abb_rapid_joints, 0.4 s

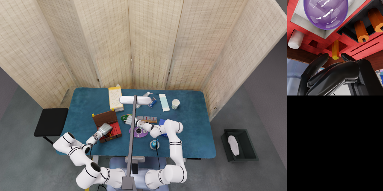R joints 90 -82 -2 -84 -52 33 -32, 431 43 122, -17 8 -98, 43 90 0, 35, tips -24 100 116, -42 128 139, -43 79 93, -54 79 74, -68 84 61. L joints -48 -73 12 -92 68 56 22, 376 246 64, -23 -41 -88, 86 -50 1, 22, tips 30 96 116, 53 117 134, 49 78 87, 63 78 74, 72 83 55. Camera -123 -33 1402, 56 -2 -83, 0 -100 2
T_ROB_R: MoveAbsJ [90.3,-81.9,-2.0,-84.1,-52.4,33.2,-31.7], vmax, fine, tool0;
T_ROB_R: g_MoveTo 35.3;
T_ROB_R: Set_thumb [-23.6,100.2,116.0];
T_ROB_R: Set_index [-41.6,127.8,138.6];
T_ROB_R: Set_middle [-42.9,79.4,92.6];
T_ROB_R: Set_ring [-54.4,79.1,74.4];
T_ROB_R: Set_little [-68.3,84.1,61.3];
T_ROB_L: MoveAbsJ [-48.2,-73.1,12.4,-92.3,68.3,55.7,21.8], vmax, fine, tool0;
T_ROB_L: g_MoveTo 21.9;
T_ROB_L: Set_thumb [29.6,96.0,116.3];
T_ROB_L: Set_index [53.0,116.9,133.9];
T_ROB_L: Set_middle [49.4,78.0,86.6];
T_ROB_L: Set_ring [63.1,78.0,73.7];
T_ROB_L: Set_little [72.1,83.5,54.6];

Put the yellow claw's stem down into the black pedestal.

T_ROB_R: MoveAbsJ [90.4,-81.8,-1.9,-84.2,-52.4,32.9,-31.4], vmax, fine, tool0;
T_ROB_R: g_MoveTo 41.7;
T_ROB_R: Set_thumb [-23.5,100.3,115.9];
T_ROB_R: Set_index [-41.6,127.5,138.5];
T_ROB_R: Set_middle [-42.8,79.4,92.5];
T_ROB_R: Set_ring [-54.3,79.1,74.3];
T_ROB_L: MoveAbsJ [-48.0,-74.1,12.3,-91.1,68.4,55.7,21.5], vmax, fine, tool0;
T_ROB_L: g_MoveTo 0.0;
T_ROB_L: Set_thumb [27.6,98.8,112.2];
T_ROB_L: Set_index [52.4,111.5,131.8];
